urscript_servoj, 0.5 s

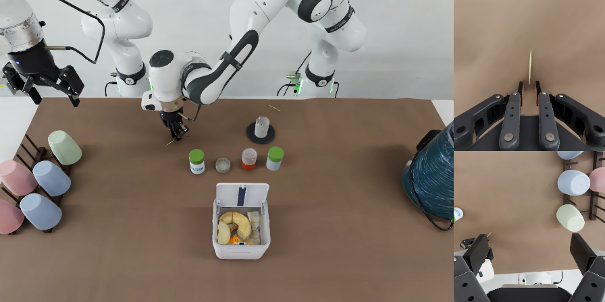R joints 3 -4 -4 -94 0 91 6, 541 -407 372, 1 0 -100, -9 -100 0, 88. L joints -54 35 -11 -92 9 127 -22, 347 -186 15, 0 1 -100, -69 -72 -1, 21. Camera 1058 -30 889, -59 3 -81, 1 100 2
servoj([0.0511, -0.0641, -0.0655, -1.6375, -0.0039, 1.5969, 0.0973]) # right
rq_move(0) # right
servoj([-0.9356, 0.6170, -0.1976, -1.6100, 0.1528, 2.2146, -0.3810]) # left
rq_move(194) # left

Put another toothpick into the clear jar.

servoj([-0.9330, 0.6380, -0.1974, -1.6123, 0.1522, 2.2491, -0.3786]) # left
rq_move(254) # left
